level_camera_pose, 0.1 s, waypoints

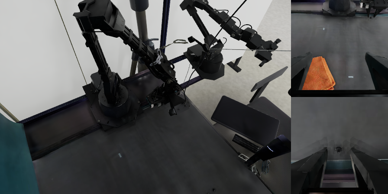R 73 690 483, -6 99 10, -87 0 -49, 27. L 198 437 -97, -49 20 85, 86 -2 51, 66. Camera 712, 0 80 60, 100 0 0
R518672371494599510413500451027 L550609226451520585586498551066

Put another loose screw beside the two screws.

R518674371495599510413500450027
